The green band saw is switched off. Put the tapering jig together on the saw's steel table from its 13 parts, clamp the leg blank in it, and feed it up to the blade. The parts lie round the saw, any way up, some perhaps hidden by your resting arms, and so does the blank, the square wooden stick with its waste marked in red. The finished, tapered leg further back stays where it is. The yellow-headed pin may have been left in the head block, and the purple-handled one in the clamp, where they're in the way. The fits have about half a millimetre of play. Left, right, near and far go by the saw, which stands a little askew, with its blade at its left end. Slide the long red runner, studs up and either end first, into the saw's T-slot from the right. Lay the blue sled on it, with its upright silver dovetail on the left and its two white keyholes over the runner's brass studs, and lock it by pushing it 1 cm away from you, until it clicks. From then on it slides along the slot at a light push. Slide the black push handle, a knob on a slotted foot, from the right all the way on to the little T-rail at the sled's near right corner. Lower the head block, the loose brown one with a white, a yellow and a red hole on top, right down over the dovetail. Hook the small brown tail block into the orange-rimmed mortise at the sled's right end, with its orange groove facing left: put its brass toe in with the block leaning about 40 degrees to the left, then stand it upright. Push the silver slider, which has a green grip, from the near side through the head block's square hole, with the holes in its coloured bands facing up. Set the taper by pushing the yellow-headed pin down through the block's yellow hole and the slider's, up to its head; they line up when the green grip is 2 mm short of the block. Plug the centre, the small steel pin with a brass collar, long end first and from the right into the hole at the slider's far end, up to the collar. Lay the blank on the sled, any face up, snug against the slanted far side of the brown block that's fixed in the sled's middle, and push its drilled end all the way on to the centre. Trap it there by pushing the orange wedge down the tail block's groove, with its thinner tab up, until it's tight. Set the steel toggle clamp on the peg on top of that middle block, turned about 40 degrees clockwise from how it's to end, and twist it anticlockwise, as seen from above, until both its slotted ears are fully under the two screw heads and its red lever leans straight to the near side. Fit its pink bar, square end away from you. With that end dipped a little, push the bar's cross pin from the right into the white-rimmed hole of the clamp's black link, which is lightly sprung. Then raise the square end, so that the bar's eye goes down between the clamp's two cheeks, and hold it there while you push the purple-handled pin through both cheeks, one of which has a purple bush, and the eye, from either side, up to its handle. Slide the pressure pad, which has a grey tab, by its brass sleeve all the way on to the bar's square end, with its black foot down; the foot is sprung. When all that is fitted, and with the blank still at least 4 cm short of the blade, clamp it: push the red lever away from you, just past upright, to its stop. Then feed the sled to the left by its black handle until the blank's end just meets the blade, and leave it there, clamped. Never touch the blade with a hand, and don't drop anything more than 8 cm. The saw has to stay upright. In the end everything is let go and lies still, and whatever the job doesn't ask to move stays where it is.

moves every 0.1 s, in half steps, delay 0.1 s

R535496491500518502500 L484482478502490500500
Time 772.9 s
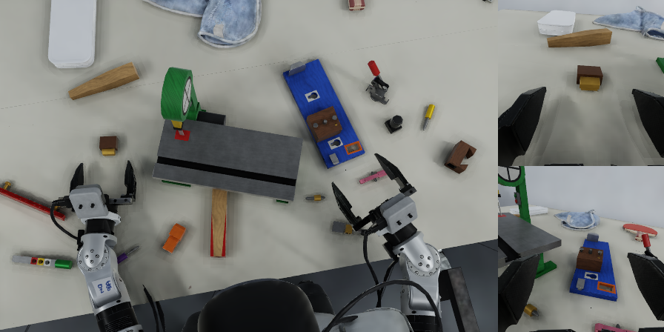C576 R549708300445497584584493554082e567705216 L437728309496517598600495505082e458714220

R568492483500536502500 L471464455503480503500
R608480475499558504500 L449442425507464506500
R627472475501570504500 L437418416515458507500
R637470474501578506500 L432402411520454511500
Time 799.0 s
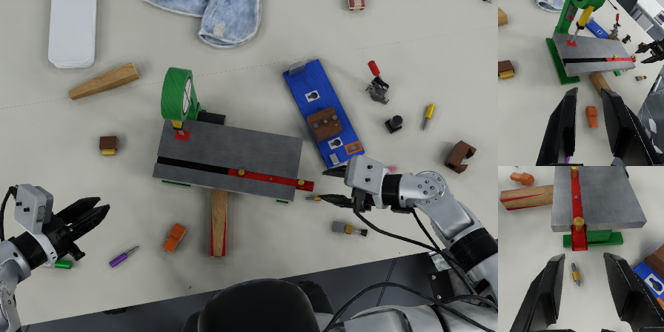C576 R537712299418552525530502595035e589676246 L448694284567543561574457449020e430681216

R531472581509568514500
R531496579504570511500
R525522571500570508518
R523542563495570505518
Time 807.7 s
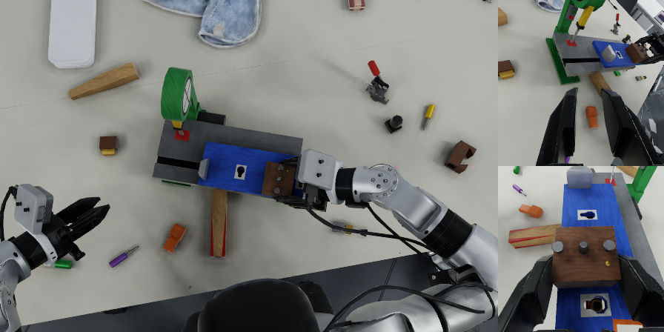C576 R516707297416552516520502598051e584679256 L448694284567543561575457449020e430681216

R502510498
R503508497
R503504497
hold
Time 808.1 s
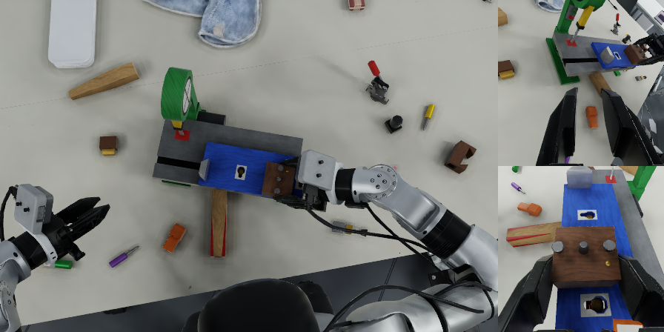C576 R516708297416551516520502598051e584679256 L448694284567543561575457449020e430681216

hold
R500508498
R500512498
R500514500
R500516500
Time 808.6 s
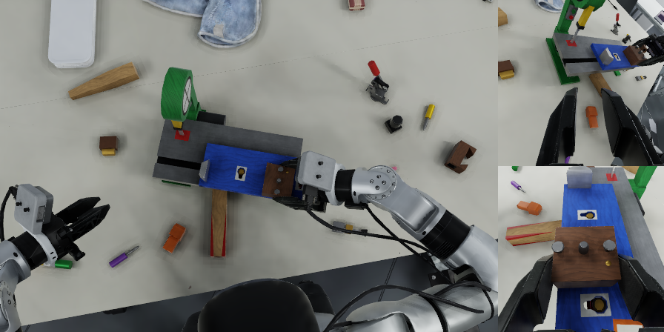C576 R516710297416552516520502598051e584680255 L448694284567543561575457449020e430681216

R500512498
R500506498
R500504498
R500504498
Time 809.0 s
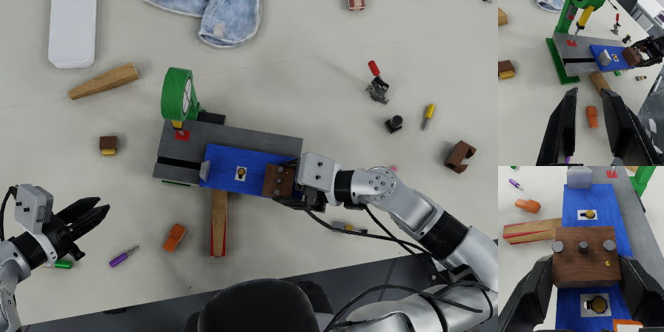C576 R516710297416551517520502598051e584681255 L448694284567543561575457449020e430681216

R500504498
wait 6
R502502502
R503502507498502500490
R504502509
R503502513
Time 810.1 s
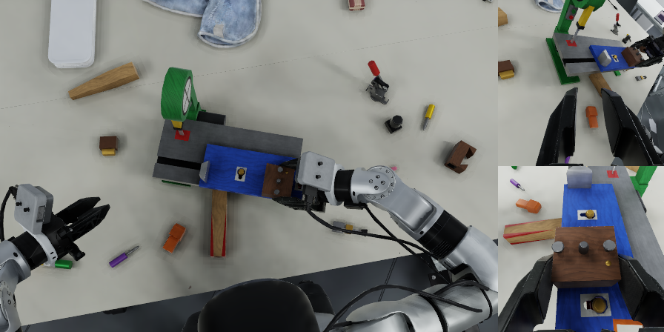C576 R516711297415551516520503598051e584681256 L448694284567543561575457449020e430681216

R505502513
R507502516500506498490
R506502512
R504500509
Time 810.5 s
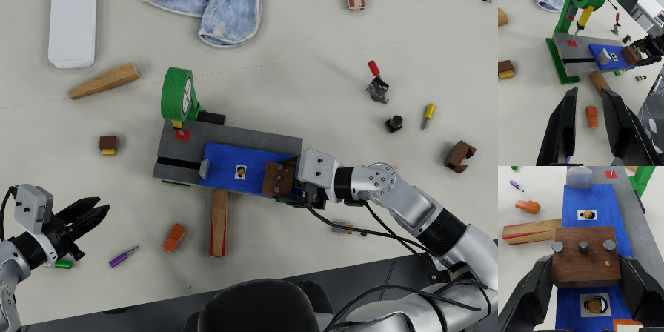C576 R516710298415551515520503598051e583681256 L448694284567543561575457449020e430681216

R504500509
R506502510
R506502510
R506500510
R505500507
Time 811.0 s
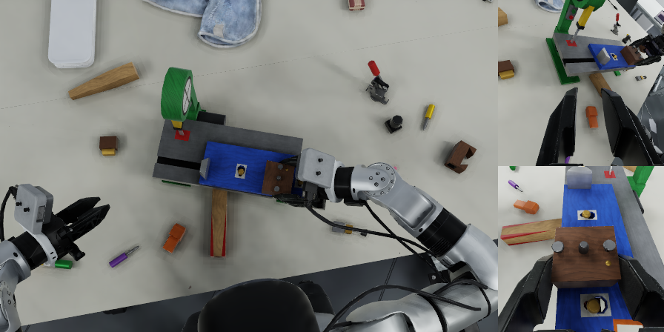C576 R516711298416551516521503598051e583681256 L448694284567543561575457449020e430681216

R503500505
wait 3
R502500502500498500490
R501500504500496500490
hold
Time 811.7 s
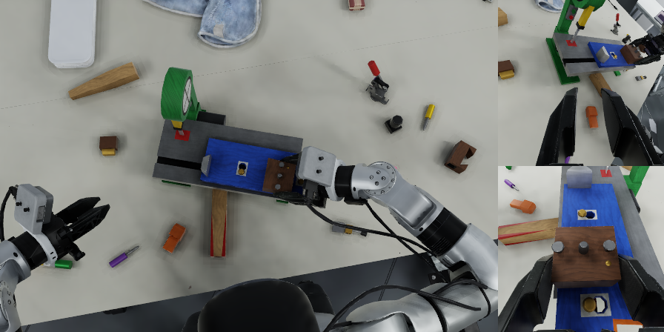C576 R516710299416552516521503598051e583681256 L448694284567543561575457449020e430681216

hold
hold
hold
R500500500500498500515
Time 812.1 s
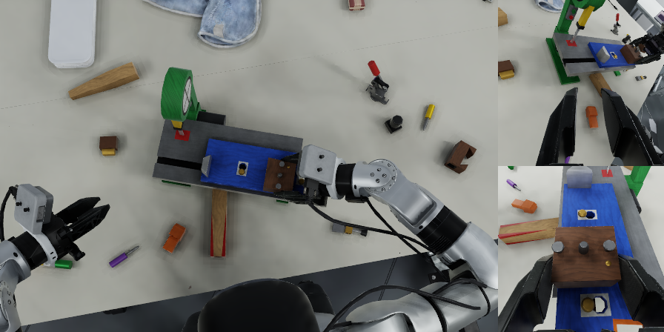C576 R516710299416552515520503598051e583681257 L448694284567543561575457449020e430681216

R500500500500500500515
R500500500500500500512
R494496492
R494496492
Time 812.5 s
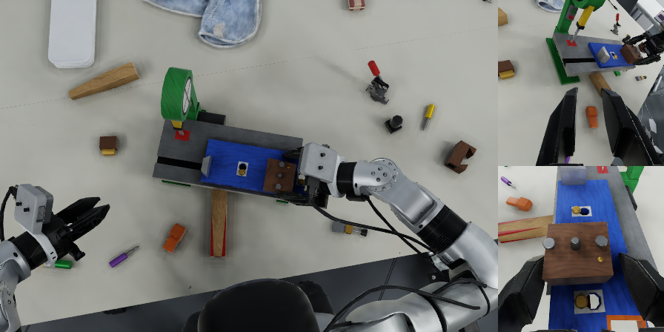C576 R517711300417552517522503598064e583681257 L448694284567543561575457449020e430681216

R495498495
R497498497
R507492495
R519486496
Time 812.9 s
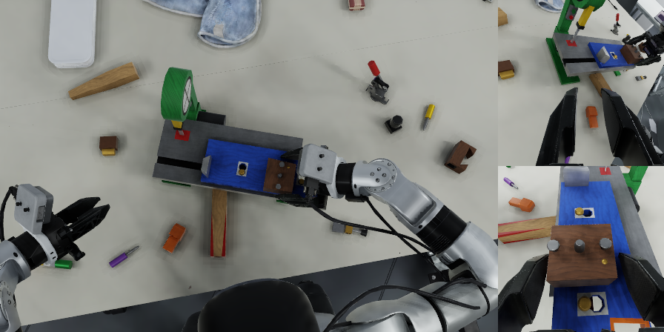C576 R517711300416552516520503598064e584681256 L448694284567543561575457449020e430681216

R528482496
R526478496
R520454511501504504500
R516428528503508507500
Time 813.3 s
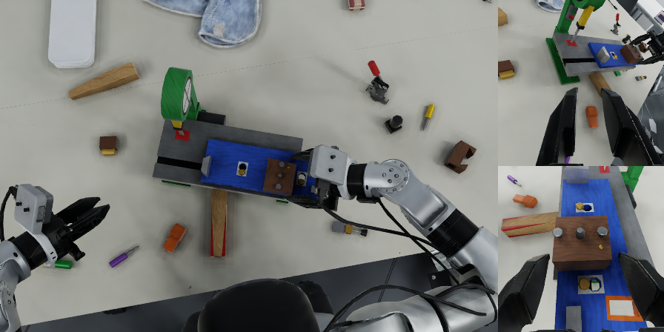C576 R521707299416552517521502598064e585677255 L448694284567543561575457449020e430681216

R521402550503520515500
R530390566505532524500
R556424580507548532500
R582462592510562535500
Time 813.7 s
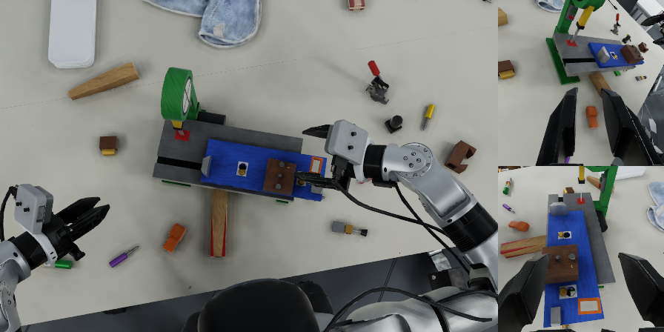C576 R526692308415543531535503594064e587673253 L448694284567543561575457449021e430681216

R606502586514566530489
R616518576516564522489
R625538553514560511482
R629548537511558505487
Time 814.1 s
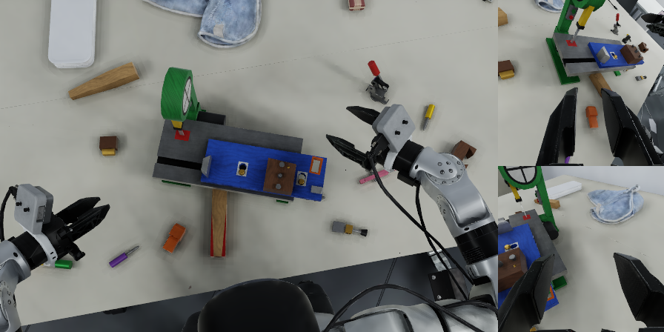C576 R546697319428527564568507573048e588679246 L448694284567543561575457449021e430681216

R629556517509554498484
R628558506507552495489
R623560493504546493495e491536457
R616562485502540490500
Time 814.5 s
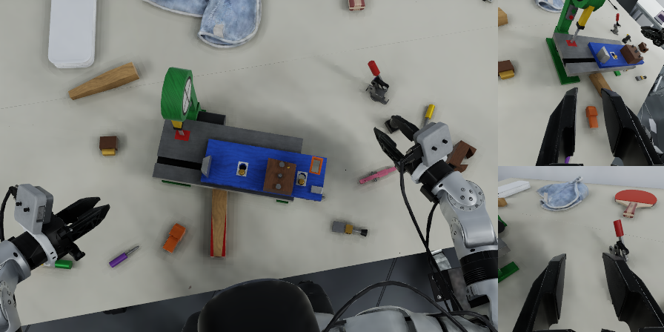C576 R567709320451525584587506549032e587686238 L448694284567543561575457449021e430681216

R591554486500530490500
R567546486498520491500
R537528490497510495500
R518516494
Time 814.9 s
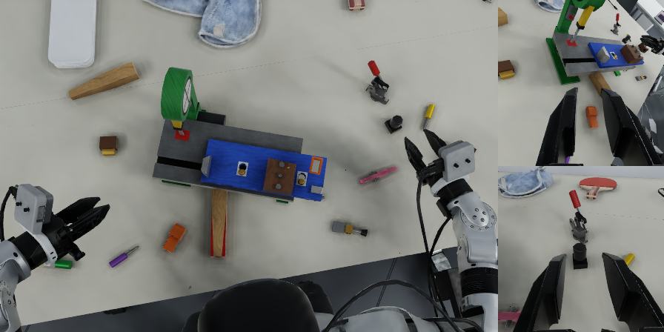C576 R580717318465527590594503535032e585690235 L448694284567543561575457449021e430681216

R507506495
R505506497
R503506497
R503506497
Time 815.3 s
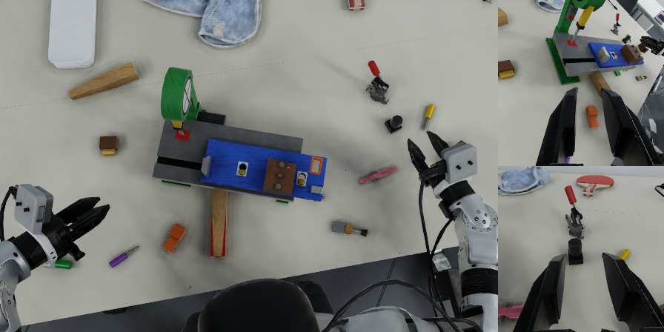C576 R580717318465527590594503535032e585690234 L448694284567543561575457449021e430681216

R503504497
R503504497
hold
hold
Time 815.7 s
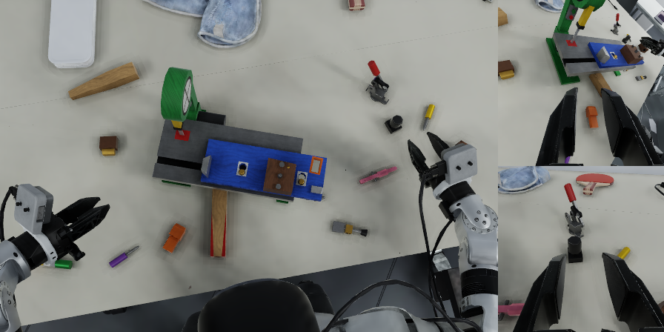C576 R580717317465527590594502535032e586689235 L448694284567543561575457449021e430681216

hold
R493500503489494493500
R487498505478488489500
R481508512470484487500
R482516516471488491500
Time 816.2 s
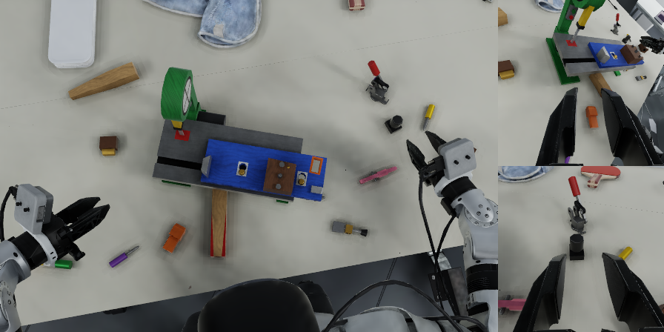C576 R579717318462539584591499541032e587686237 L448694284567543561575457449021e430681216

R486520517473490492500
R496516509481494494500
R499514506490498498500
R499512506496500501500
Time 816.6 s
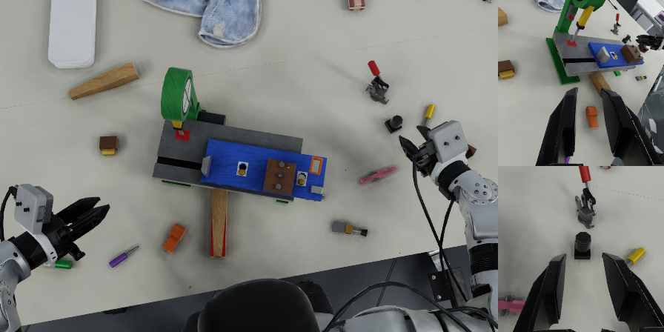C576 R577720321460550577589501545032e587684243 L448694284567543561575457449021e430681216

R496510509498498500500
R496514509
R496514509496498499500
R496510507
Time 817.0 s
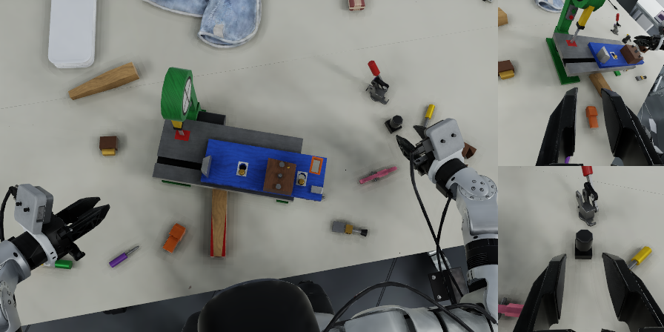C576 R576722322460551576589501546032e587685244 L448694284567543561575457449021e430681216

R499504504
hold
R499498504
R499496504
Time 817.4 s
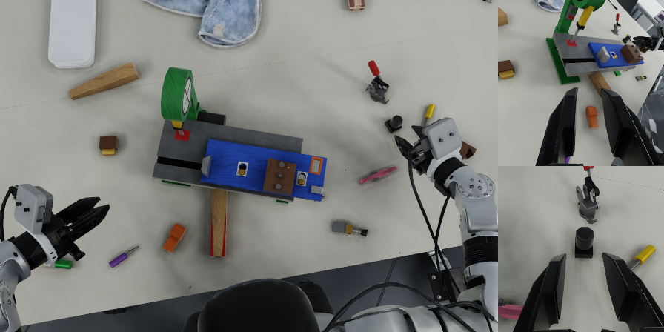C576 R576723322460552575589502546032e586685245 L448694284567543561575457449021e430681216

R499496504
hold
R500496502
hold
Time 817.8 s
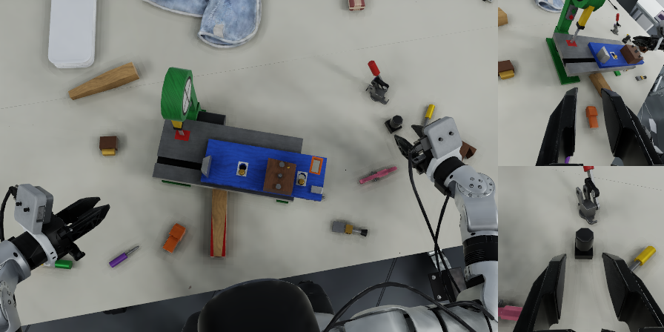C576 R576723323459552575589502546032e586686246 L448694284567543561575457449021e430681216

hold
R493504513502502500500
R489508520502504500500
R491514523
R495518511
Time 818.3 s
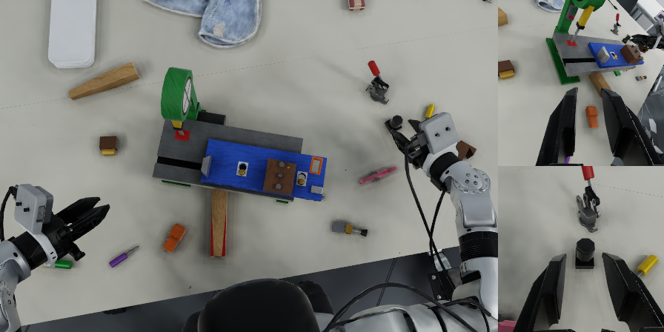C576 R574723326460550577589502546032e585687247 L448694284567543561575457449021e430681216

R496516509
R496516507
R496512509
R496512507
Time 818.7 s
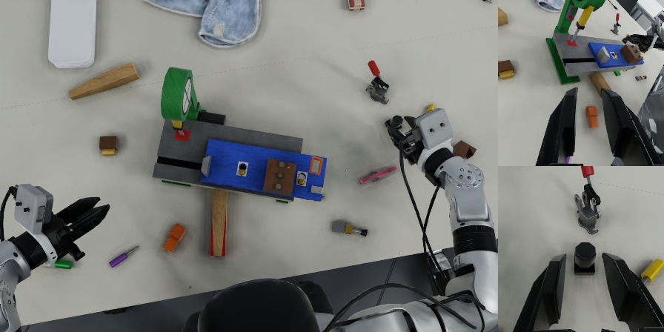C576 R573725328460550577589502545032e584688250 L448694284567543561575457449021e430681216

R494512509
R492512508
R495510505498500498468
R498506502498500498468
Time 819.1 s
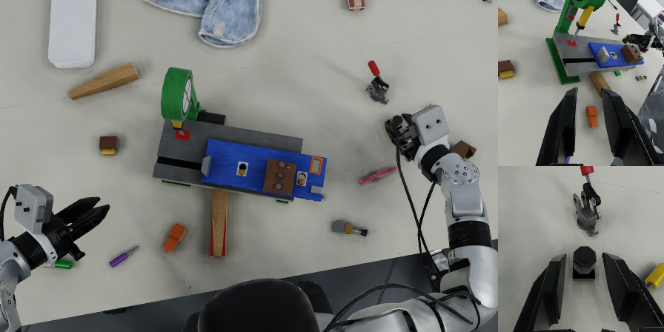C576 R572726329461551577589502545018e583689251 L448694284567543561575457449021e430681216

R498504500498500500482
R498504500498500500482
R498504498500500500482
R498504498
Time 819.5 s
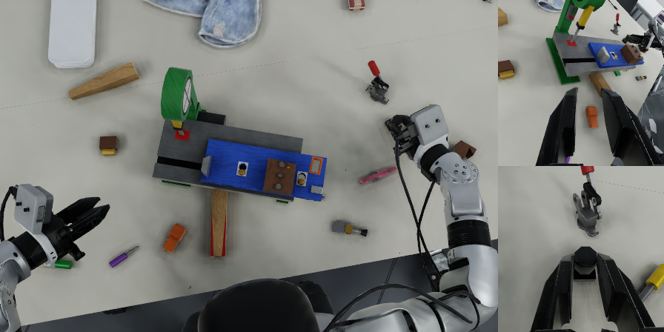C576 R572726330461551577590502544018e582689251 L448694284567543561575457449021e430681216

R498504498
R498504498
R498504498
R498504498
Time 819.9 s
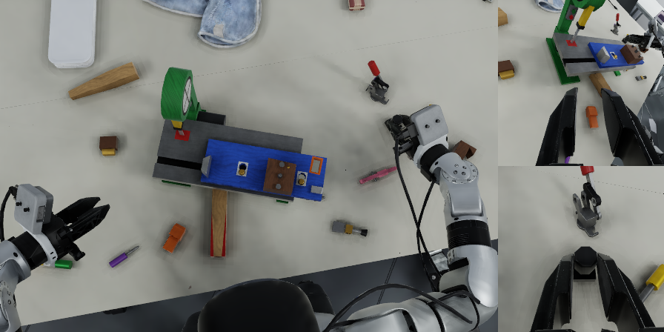C576 R572726330461550577590501544018e582689251 L448694284567543561575457449021e430681216

R498504498
R498504498
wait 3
R500494498 L529504507506492508500
R500484498 L559506513513482513500
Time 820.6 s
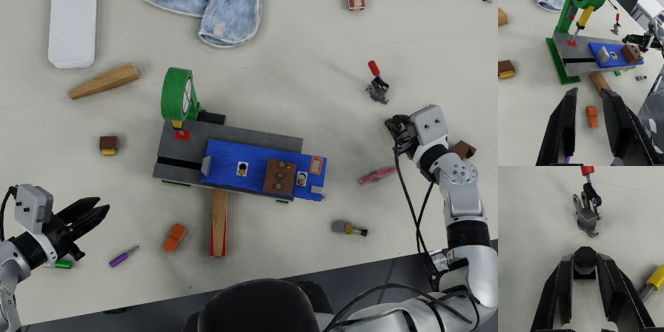C576 R572726330461550577590501544018e583689251 L448695285564544563577459450021e431685216

R500476498 L601504515526470520500
R503468503 L617502516534460530500
R491450488504492501490 L627514521535458535500
R480432471506482501490 L625526526535458535500
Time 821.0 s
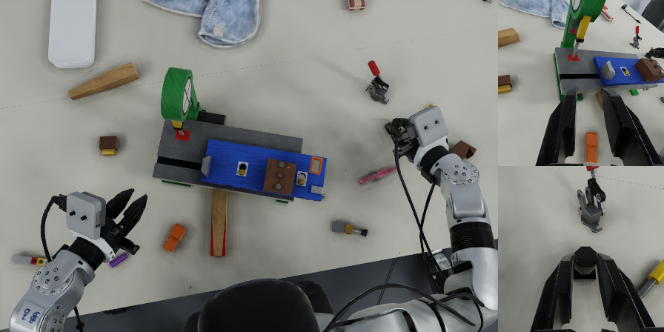C576 R572725327460554574589502546018e585686249 L466697289540538583592481465021e440699217

R451426446506460501490 L608548539527466527507
R427424432509444506490 L585560548523472524507
R413430423511434507490 L553560545514484518500e546528506
R408434420511430507490 L539550536509494512500e518510502
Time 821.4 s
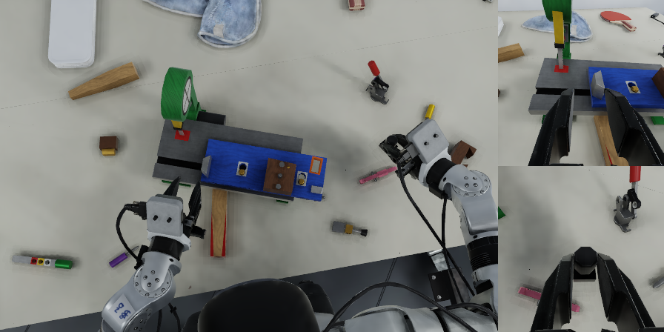C576 R563717313441555559572503569018e588679243 L480706297517530594598497483027e452711222

R403442421511428505490 L529526519505502505500
R404450419512426503490 L521508507
R416462430510436502490 L520502501
R428470438508446502490 L519502498
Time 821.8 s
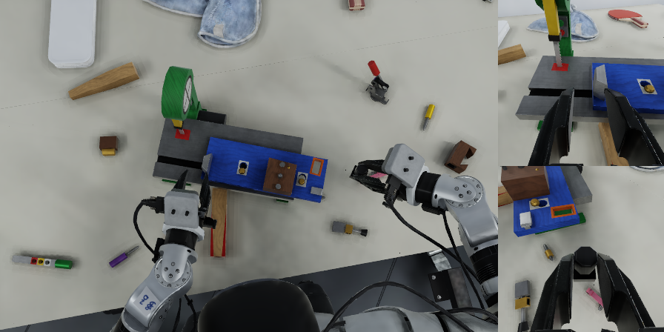C576 R547710299420552530537503593018e590674241 L481709300514529595599501485027e453711222

R446478457506464501490 L519502498
R458482470506474499490 L519502498498506498500
R476486488504486501490 L519502498498506498500
R490490500504494501490 L519502498498506498500
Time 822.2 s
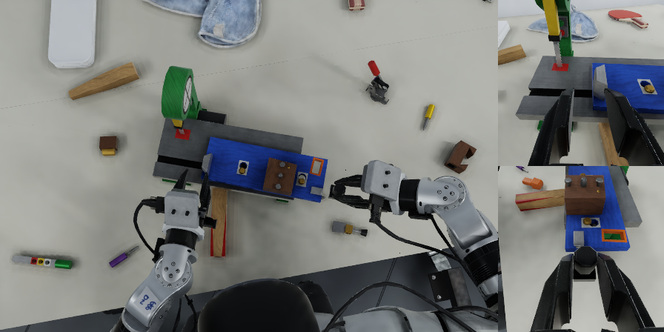C576 R539708293416552516520502598018e590673242 L481709300514529595599501485027e453711222

R497492505 L519502498498506498500
R499492506 L519502498
R499492506 L519502498
R499492504 L519502498
R501492504 L519502498
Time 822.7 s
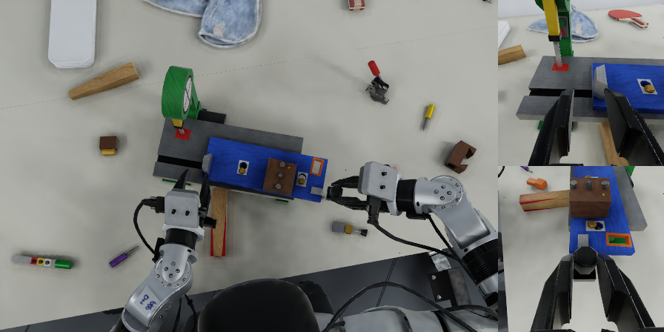C576 R538708293416552516520502598018e590673242 L481709300514529595599501485027e453711222

R499492504 L517502498e497498503
L517502498e495498503
L519502498499504496500
L519502498499504496500
